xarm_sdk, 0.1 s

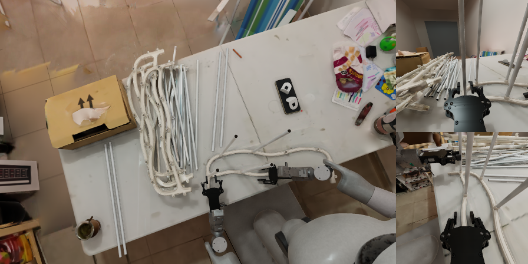R 270 -13 23, 39 75 -53, 89 -46 0, 39. L 357 199 89, 94 -35 0, -35 -94 0, 30. Camera 366 258 1231, 17 -9 -98, -46 -89 0
right.set_servo_cartesian([270.3, -13.0, 23.3, 179.6, -58.0, 63.3])
right.set_gripper_position(474)
left.set_servo_cartesian([357.4, 198.7, 89.4, 70.4, -89.7, 88.8])
left.set_gripper_position(362)

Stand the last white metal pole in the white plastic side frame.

right.set_servo_cartesian([265.3, -24.1, 48.5, 179.8, -57.9, 63.0])
right.set_gripper_position(500)
left.set_servo_cartesian([326.4, 210.5, 99.8, 41.0, -89.8, 118.2])
left.set_gripper_position(386)
